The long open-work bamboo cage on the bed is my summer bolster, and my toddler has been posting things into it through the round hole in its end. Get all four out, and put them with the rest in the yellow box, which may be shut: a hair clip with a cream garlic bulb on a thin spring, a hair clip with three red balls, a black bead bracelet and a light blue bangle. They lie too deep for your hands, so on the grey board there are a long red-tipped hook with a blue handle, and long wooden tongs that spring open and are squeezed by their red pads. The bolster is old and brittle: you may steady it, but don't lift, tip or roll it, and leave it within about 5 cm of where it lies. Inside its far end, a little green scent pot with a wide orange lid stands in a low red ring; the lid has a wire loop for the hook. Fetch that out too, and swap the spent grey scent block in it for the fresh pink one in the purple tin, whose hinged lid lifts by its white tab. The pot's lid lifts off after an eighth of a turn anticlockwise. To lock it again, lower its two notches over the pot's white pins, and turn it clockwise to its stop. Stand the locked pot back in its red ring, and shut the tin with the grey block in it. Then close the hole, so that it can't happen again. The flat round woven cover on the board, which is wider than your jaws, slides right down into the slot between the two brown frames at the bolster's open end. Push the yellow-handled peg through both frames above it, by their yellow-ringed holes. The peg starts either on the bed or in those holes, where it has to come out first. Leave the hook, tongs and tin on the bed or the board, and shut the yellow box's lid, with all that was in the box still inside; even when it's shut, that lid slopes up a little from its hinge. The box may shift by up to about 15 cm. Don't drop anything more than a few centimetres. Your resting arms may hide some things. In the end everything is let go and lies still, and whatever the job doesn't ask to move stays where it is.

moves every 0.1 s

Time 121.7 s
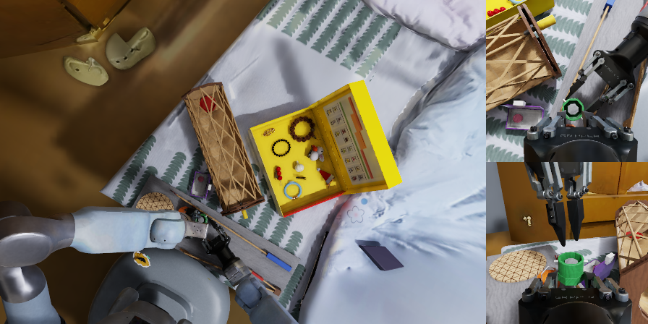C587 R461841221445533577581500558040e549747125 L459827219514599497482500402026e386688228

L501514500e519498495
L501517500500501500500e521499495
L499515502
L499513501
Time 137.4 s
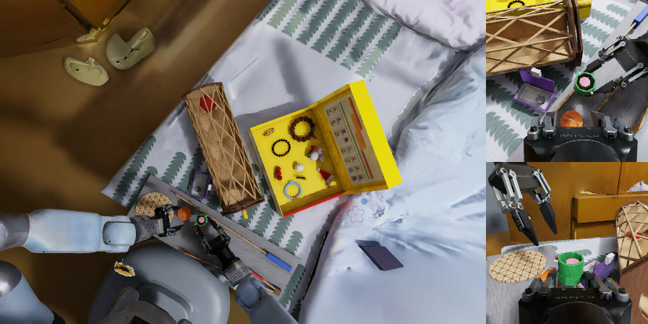C587 R461841221445533577581500558040e549747125 L444831222542590509514503401058e360692230

L484517499499493494510e476525510
L490524496498496497500e491527513
L496523497499497498500
L496518499
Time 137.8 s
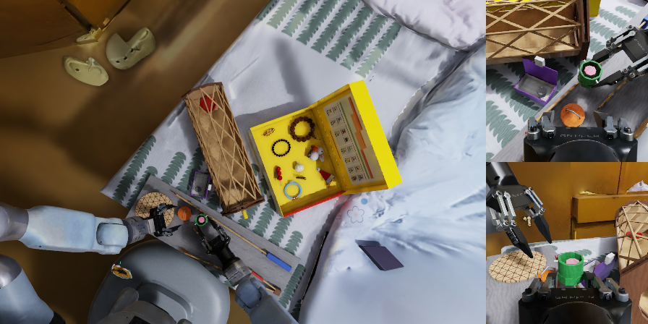C587 R461841221445533577581500558040e549747125 L441838222547588511520502402064e355700234

L496513499
L499510501
L500509501
L501509500e501510505
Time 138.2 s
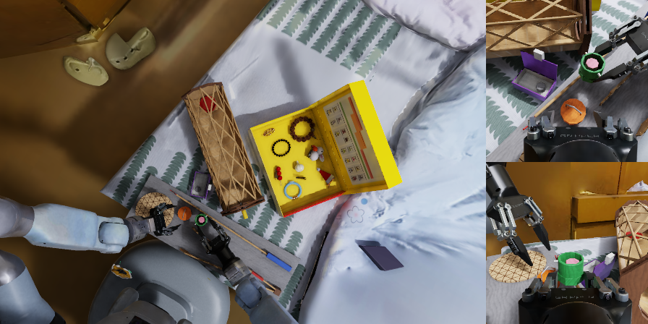C587 R461841221445533577581500558040e549747125 L440843221546588511520502402064e357704236

L501508500e500510504
L501508500
L501507500
L501505500
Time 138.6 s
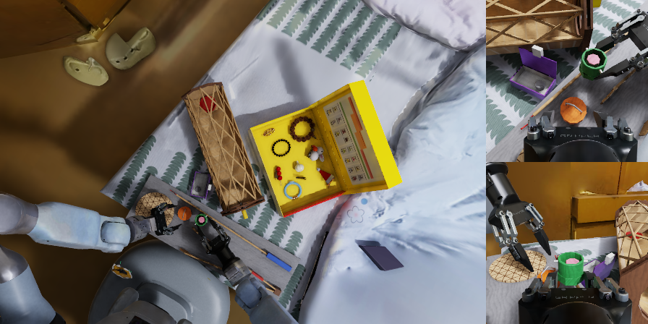C587 R461841221445533577581500558040e549747125 L440846221546588511521502402064e358707237

L501502500
hold
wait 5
L501504500500499499500
L502507500
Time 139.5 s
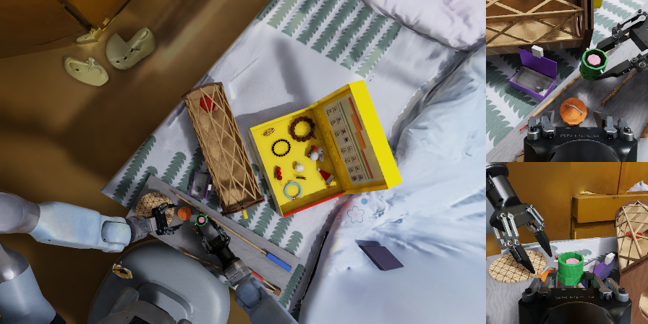C587 R461841221445533577581500558040e549747125 L441847221547588511521501402064e359708238

L503511500
L505513501
L504515502500499500500
L504515502
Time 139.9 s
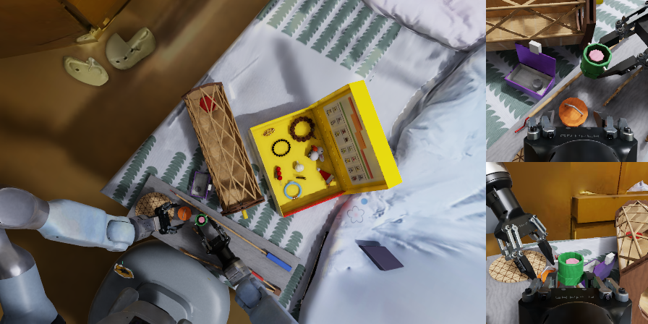C587 R461841221445533577581500558040e549747125 L442852222547587512522501402064e362712240

L503512502
L503510502
L501505501500499500460
L500502501500500500460
